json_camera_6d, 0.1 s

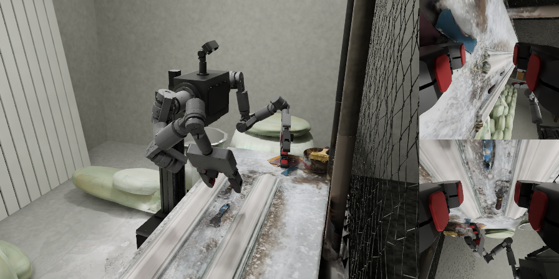R 66 197 1593, 25 54 80, -91 -14 38, 106. L 410 101 2000, -15 67 -73, -8 -74 -66, 106. Base. Head 8 52. Camera 853, 0 -94 -34
{"right": {"position": [0.066, 0.197, 1.593], "rotation": [-0.319, 0.830, -0.458, -0.913, -0.140, 0.383], "gripper": 0.106}, "left": {"position": [0.410, 0.101, 2.000], "rotation": [0.986, 0.041, -0.163, -0.079, -0.743, -0.664], "gripper": 0.106}, "base": [0.000, 0.000, 0.000], "head": [0.138, 0.906]}

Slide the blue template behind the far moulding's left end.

{"right": {"position": [0.066, 0.197, 1.593], "rotation": [-0.317, 0.830, -0.458, -0.914, -0.138, 0.383], "gripper": 0.106}, "left": {"position": [0.413, 0.105, 1.992], "rotation": [0.986, 0.044, -0.164, -0.078, -0.743, -0.665], "gripper": 0.106}, "base": [0.000, 0.000, 0.000], "head": [0.138, 0.905]}
